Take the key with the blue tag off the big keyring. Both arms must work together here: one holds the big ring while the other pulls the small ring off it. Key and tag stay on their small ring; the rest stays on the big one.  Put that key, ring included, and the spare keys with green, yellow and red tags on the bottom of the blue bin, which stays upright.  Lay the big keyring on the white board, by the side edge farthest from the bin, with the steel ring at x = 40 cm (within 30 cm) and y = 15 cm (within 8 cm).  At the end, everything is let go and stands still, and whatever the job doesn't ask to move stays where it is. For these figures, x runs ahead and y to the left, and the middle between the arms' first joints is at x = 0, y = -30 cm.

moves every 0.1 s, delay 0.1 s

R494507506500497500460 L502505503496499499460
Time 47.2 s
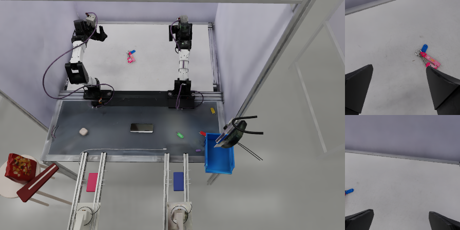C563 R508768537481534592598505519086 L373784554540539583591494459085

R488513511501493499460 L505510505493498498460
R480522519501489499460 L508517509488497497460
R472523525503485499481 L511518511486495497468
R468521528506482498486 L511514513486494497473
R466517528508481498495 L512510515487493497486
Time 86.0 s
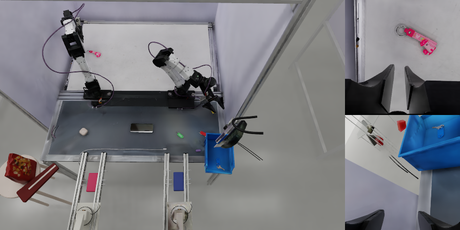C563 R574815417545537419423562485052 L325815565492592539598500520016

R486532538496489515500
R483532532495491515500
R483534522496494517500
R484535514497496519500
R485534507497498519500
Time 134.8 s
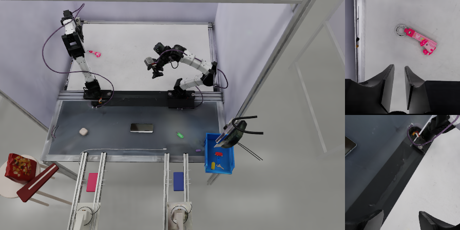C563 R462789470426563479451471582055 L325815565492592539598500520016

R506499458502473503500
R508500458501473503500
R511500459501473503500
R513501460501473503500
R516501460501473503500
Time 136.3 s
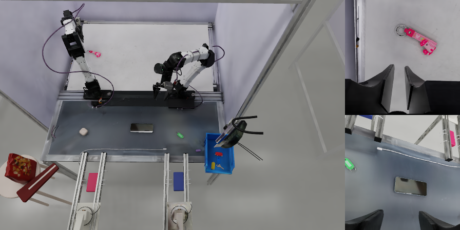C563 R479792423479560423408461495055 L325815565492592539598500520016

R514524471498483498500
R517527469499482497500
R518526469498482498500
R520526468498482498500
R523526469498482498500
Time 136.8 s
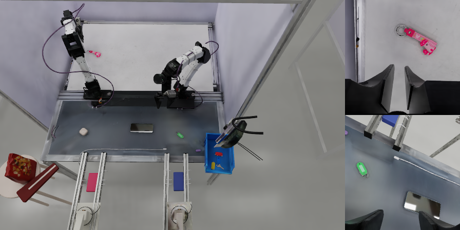C563 R485802412499561421411464474055 L325815565492592539598500520016

R524525469498482498500
R524525471498483497500
R517518479498488498500
R515515483498490498500
R515512487498492498500
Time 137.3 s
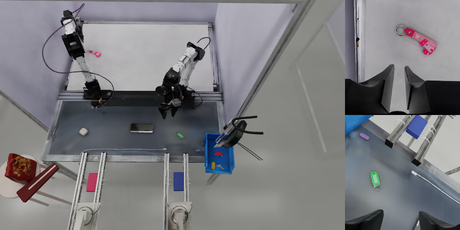C563 R494811401517561423417466455055 L325815565492592539598500520016

R517514488498491498500
R516515490499492497500
R513513492500494497500
R511510494500495497500
R511509495500495497500
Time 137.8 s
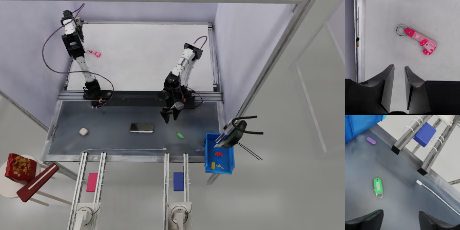C563 R498815397524560423421466448055 L325815565492592539598500520016

R511510497500495497500
R511511497501495497500
R511512498501496497500
R509510499501497497500
R507508501501498497500
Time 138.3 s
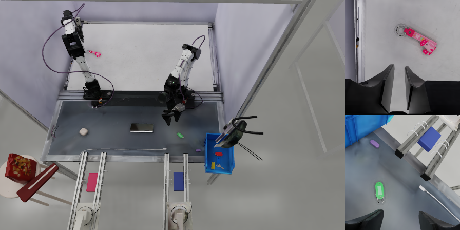C563 R500816395528559425424466445055 L325815565492592539598500520016

R505506502501498497500
R505506502501499497500
R505506502501499497500
R504506503
R504505503
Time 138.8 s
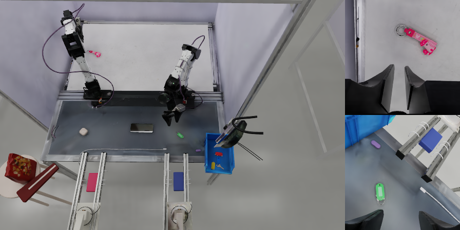C563 R501817394530559425425466444055 L325815565492592539598500520016

R503504502
R502502501
hold
hold
hold
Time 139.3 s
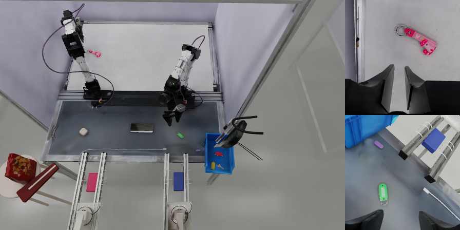C563 R502818395531559425425468443055 L325815565492592539598500520016

hold
R502505498502499500500
R504510497503498499500
R508519493505496498500
R510525491507494497500
R513529489508493497500
R513530488508493498500
R514527487506493498500
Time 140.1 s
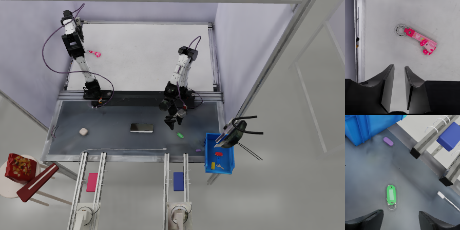C563 R507828392540564434427478435055 L325815565492592539598500520016

R513526486506493499500
R511525487506494499500
R509525488506495499500
R504519489505497500500
R499513488504498500500
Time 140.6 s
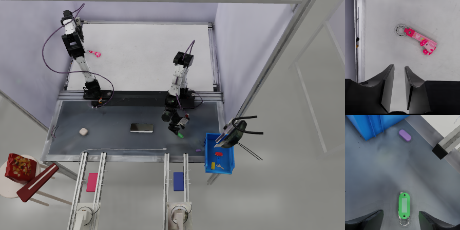C563 R513841391549570447433491426055 L325815565492592539598500520016

R496509488503499500500
R495507488503500500500
R495505490
R495503491502500501500
R495501491
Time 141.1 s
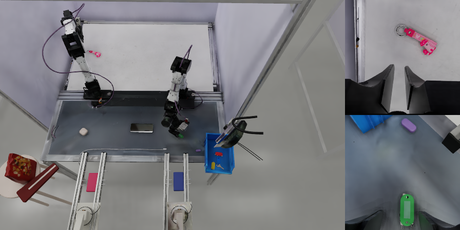C563 R514848390551572454434499425055 L325815565492592539598500520016

R495501490501500501500
R496503493502500501500
R496506495503500500500
R497506498504500501500
R497505501504500501500
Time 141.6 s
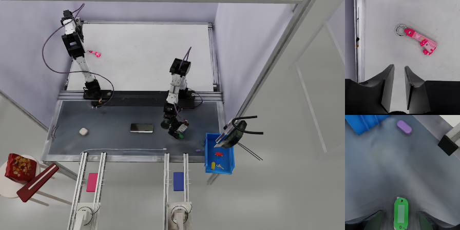C563 R513849387552571453434499425055 L325815565492592539598500520016

R497506503504500501500
R497506504504501502500
R497506504504501502460
R497506504504501502460
R497506505504501502460
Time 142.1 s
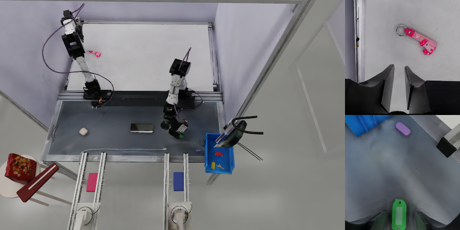C563 R513849386552571453434499425032 L325815565492592539598500520016

R497506506505501502480
R497505506505501502480
R497505506505501502480
R498501506502500502490
R499496506499500503490
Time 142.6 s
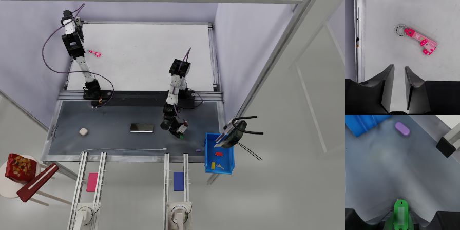C563 R513849386553571454434500425022 L325815565492592539598500520016

R499485508495500504490
R500474510491501505490
R501464512487500505490
R503454505481499505490
R503461497483499503490
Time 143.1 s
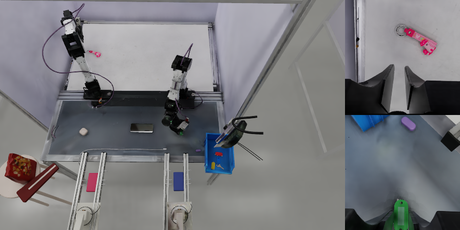C563 R513845391548573452433495426022 L325815565492592539598500520016

R502474496487499501490
R502486495492498500490
R503491496494498499490
R503490494494498499490
R502489494493498499490
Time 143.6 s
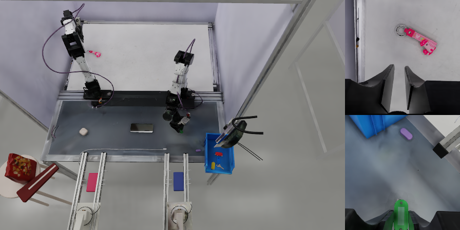C563 R513839392546571446433488427022 L325815565492592539598500520016

R502489494493498499490
R502490494494498499490
R502490493494498499490
R502493495496498499490
R502496496497499499490
R501497498
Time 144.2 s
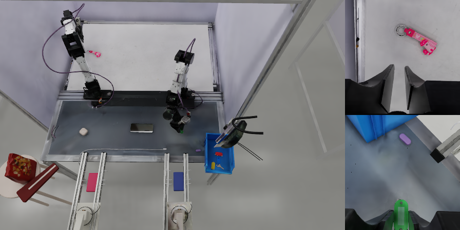C563 R514837391547568444434485426022 L325815565492592539598500520016

R500498499
hold
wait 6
R491495505500504501490
R482488509499508502490
R467475518497515503490
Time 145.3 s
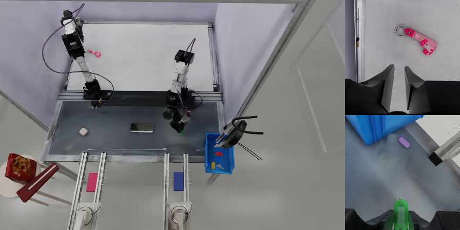C563 R513836390547567442434483427022 L325815565492592539598500520016

R454466526497521504490
R451463535498525505490
R453464540500526505490
R458464542501526505490
R458461543501527505490
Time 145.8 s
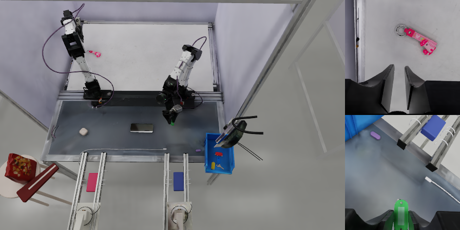C563 R497821400525562425418472450022 L325815565492592539598500520016

R461459544501528505490
R465459546501528505490
R471460547502527505490
R475461548502528505490
R476466547503528503490
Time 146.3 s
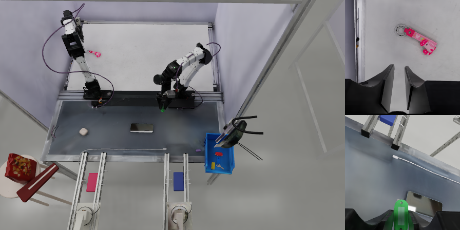C563 R483803415492558419409462482022 L325815565492592539598500520016

R477472546504529502490
R476484543504529498490
R474493541504529496490
R474498541503530494490
R474499541502530494490
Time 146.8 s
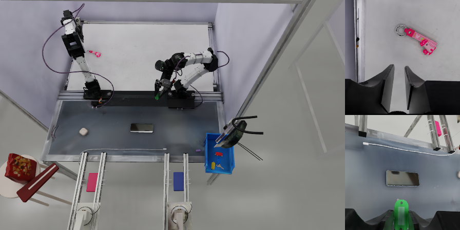C563 R474794431463557426410459513022 L325815565492592539598500520016

R475497541502530495490
R477496541501530495490
R479496542501531495490
R481496544500531495490
R484496546500532495490
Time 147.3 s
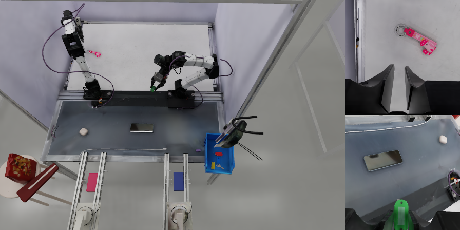C563 R466794445443559443418463544022 L325815565492592539598500520016

R486496547500532495490
R489495547499531496490
R492495547499531496490
R495495548499531496490
R498495547499531496490
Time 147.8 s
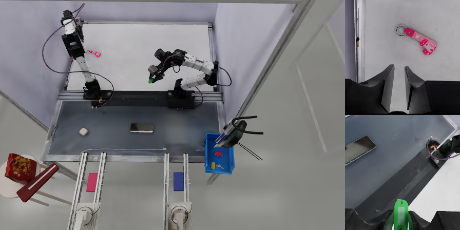C563 R463794462428561466438467572022 L325815565492592539598500520016

R501495547499531496490
R503496548498531496490
R507495548498532497490
R509495547498532497490
R512495545498531497490
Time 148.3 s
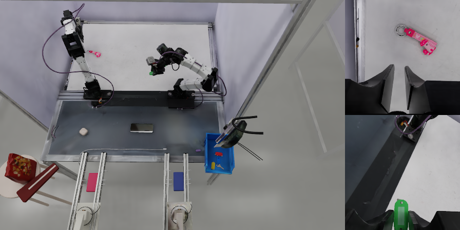C563 R464794478422563491467471590022 L325815565492592539598500520016

R514494545498531497490
R518494544498531498490
R520495543498531498490
R523495541498531498490
R525495540497531498490
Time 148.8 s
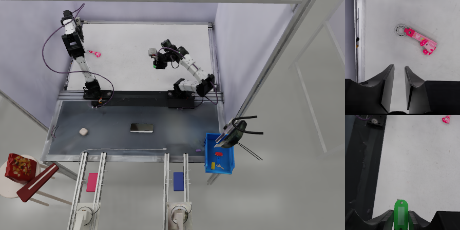C563 R470795492425564517500475597022 L325815565492592539598500520016

R527494538497532498490
R529494537497532499490
R531495534498531499490
R534494533498532499490
R536494531498532499490
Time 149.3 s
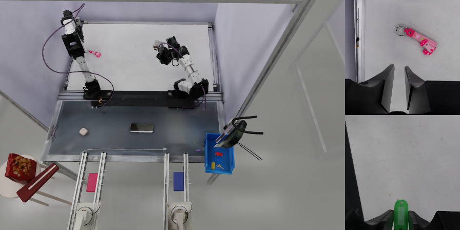C563 R481795504435565539535479591022 L325815565492592539598500520016

R537494529498532499490
R539494526498532499490
R540494524498531499490
R542494522498532500490
R543494520498532500490
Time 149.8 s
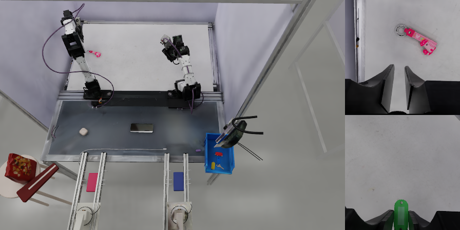C563 R494795512453567558565482574022 L325815565492592539598500520016

R544494517498532500490
R544493514498531500490
R545493511498531500490
R546493509498531500490
R546494505498532500490
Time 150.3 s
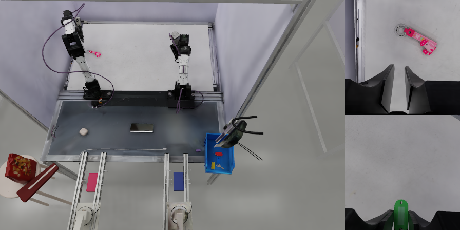C563 R509795516475568569587485546022 L325815565492592539598500520016

R546494503499532500490
R546494499499532500490
R547494497499532500490
R535493498499524500490
R532493497500522500490
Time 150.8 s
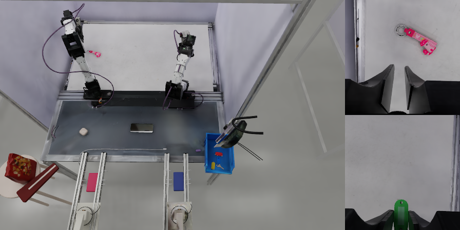C563 R522795516497569572598488516022 L325815565492592539598500520016

R529493496500520500490
R530493495500521499490
R525493496500517499490
R521493497500514499490
R520493497500514499490
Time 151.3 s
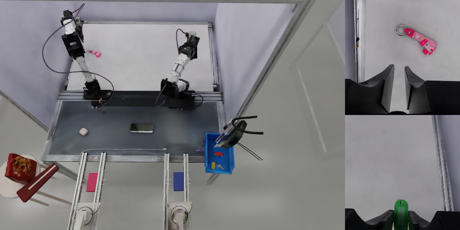C563 R531795514511570571599490494022 L325815565492592539598500520016

R520493496500514499490
R519493496500513498490
R519492496500513498490
R519493496499513498490
R520493496499513498490
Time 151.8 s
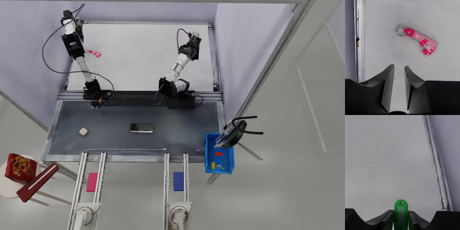C563 R534795512517570569598491485022 L325815565492592539598500520016

R517492497500511498490
R515492498500509498490
R512492499500507498490
R511492500500506498490
R510492500500506498490
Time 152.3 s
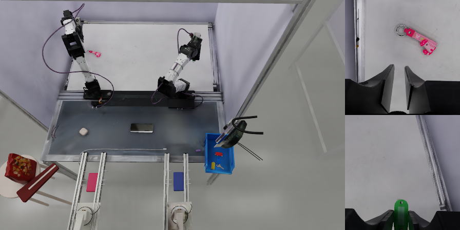C563 R537795511521570568597491479022 L325815565492592539598500520016

R510492500500506498490
R509494500500505498490
R506497500500504499490
R504499500
R502499500
